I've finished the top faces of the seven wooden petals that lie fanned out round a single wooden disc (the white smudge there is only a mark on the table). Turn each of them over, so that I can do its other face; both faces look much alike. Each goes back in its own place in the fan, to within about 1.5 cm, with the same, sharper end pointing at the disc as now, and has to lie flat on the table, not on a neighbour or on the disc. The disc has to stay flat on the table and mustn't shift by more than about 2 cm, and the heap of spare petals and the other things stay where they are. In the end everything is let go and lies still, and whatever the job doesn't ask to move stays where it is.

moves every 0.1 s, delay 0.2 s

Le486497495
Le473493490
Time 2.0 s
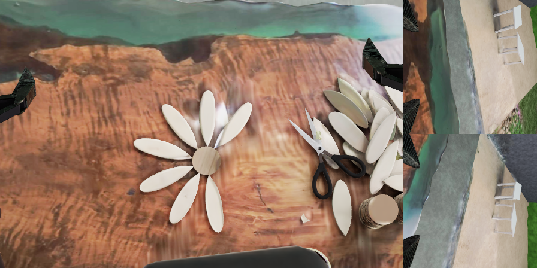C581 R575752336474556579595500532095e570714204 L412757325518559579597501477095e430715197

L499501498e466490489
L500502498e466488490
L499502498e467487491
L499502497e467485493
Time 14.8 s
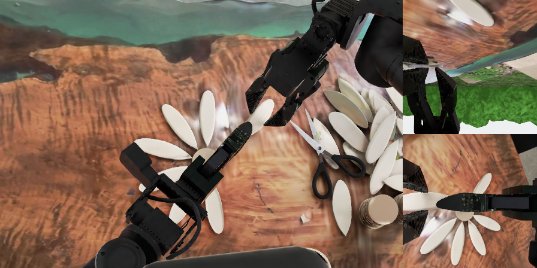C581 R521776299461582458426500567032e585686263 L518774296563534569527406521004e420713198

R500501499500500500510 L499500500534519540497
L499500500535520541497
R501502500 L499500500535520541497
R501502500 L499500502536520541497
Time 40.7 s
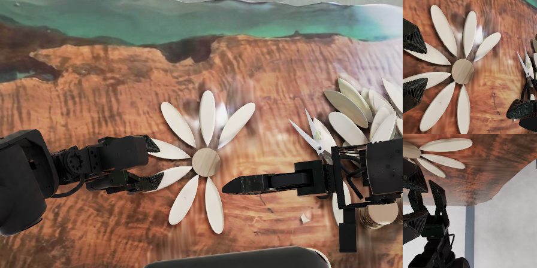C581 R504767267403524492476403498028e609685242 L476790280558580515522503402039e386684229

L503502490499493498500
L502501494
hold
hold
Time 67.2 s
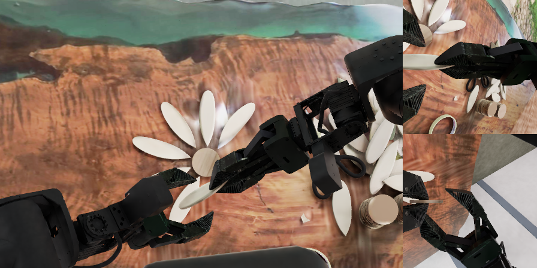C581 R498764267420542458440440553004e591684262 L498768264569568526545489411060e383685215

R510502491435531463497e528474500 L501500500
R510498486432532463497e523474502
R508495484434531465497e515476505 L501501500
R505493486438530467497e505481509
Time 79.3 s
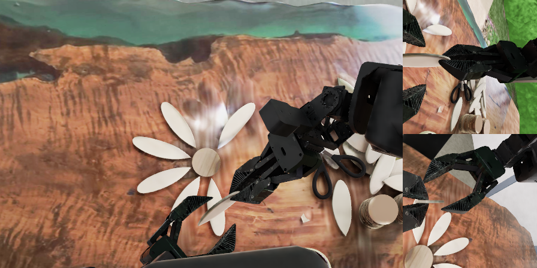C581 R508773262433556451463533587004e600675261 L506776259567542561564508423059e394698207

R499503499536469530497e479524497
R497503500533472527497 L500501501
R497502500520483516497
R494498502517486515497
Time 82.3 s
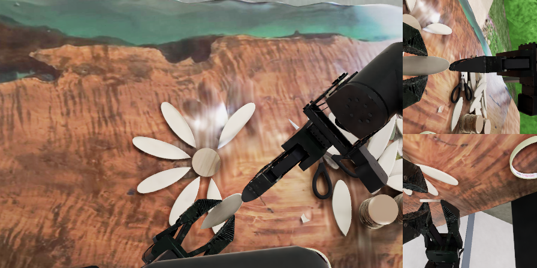C581 R514769265434554449462416460028e599678260 L506778260566544561565507424031e395699207

R524480514 L494505551487479504490
R524479513 L495505556487478503490
R523479511 L493508555486477504490
R523479510 L492512553486477505490
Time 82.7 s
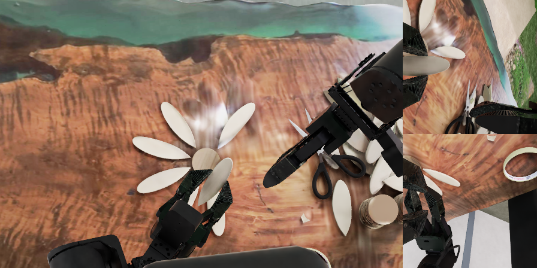C581 R523762270434555449462417460028e604672260 L503782276546559566582500443031e401703211

R523479510 L493514553486477504490
R525477511 L492520549486477504490
R527475511 L491523546486476505490
R522480509 L494519532489482504490
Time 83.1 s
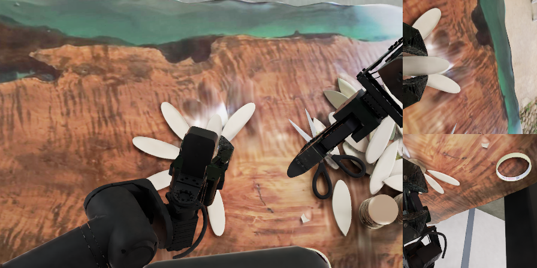C581 R532753273434554449462416460028e609666258 L501789296519576562597497474031e416710219

R515486507 L497513520493489502490
R507493503 L497509507497495502514
R503498502 L498504502499498501511
L499501500500500500508
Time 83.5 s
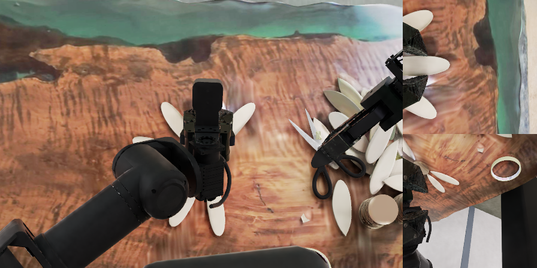C581 R539746276434555449462417460028e612661257 L499795307503585553600499496031e431713227

hold
hold
hold
hold
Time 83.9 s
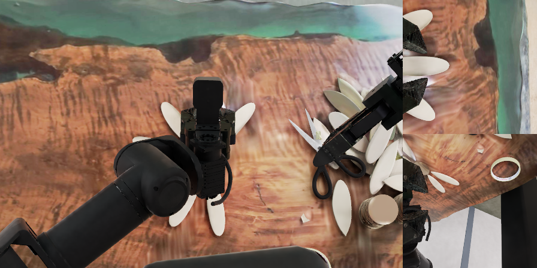C581 R540746276434555449462417460028e613661257 L499796307502585553600500497040e431713227

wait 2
R502498500 L497488500
R504495500 L495476500
R509493501 L489461500
R514491501 L483452499
R521491502 L475450500
R525492502 L471454499
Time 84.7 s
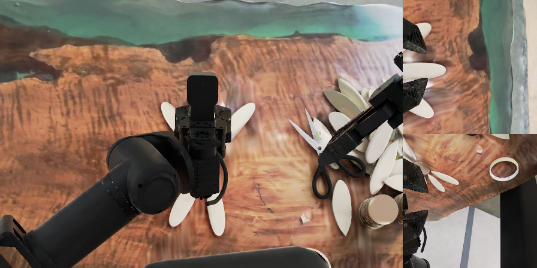C581 R542744276433555449462417459028e614659255 L496785307502585552600500497040e426711227

R521495502 L474470500
R516497502 L480484500
R508499501 L489495498
R504500501 L495499499
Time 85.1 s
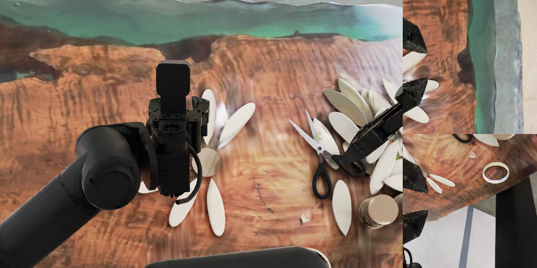C581 R551741276434555449462417459028e617656253 L486769307502585553600499496040e416708226

L499501498
L499501499
hold
hold
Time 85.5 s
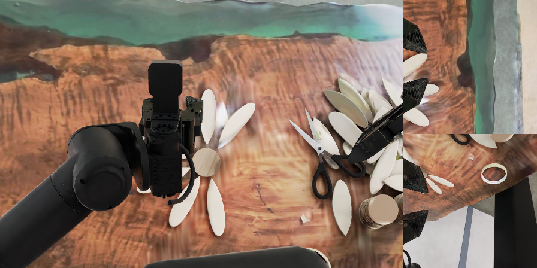C581 R552741276434555449462417459028e618656252 L484768307502585553600499497040e414708226

hold
hold
hold
hold
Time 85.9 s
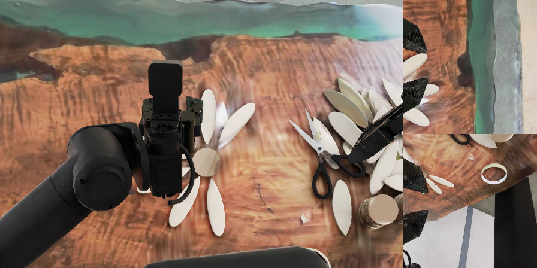C581 R552741276434555449462417459028e618656252 L484768307502585553600499496040e414708226

hold
hold
hold
hold
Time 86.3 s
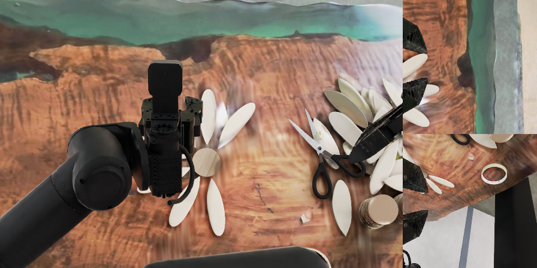C581 R552741276434555449462417459028e618656252 L484768307502585553600500497040e414708226

hold
hold
hold
hold
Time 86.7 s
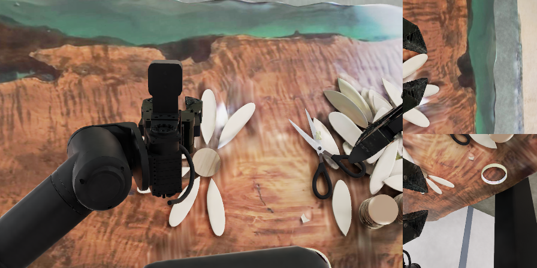C581 R552741276434555449462417459028e618656252 L484768307502585553600500497040e414708226

done
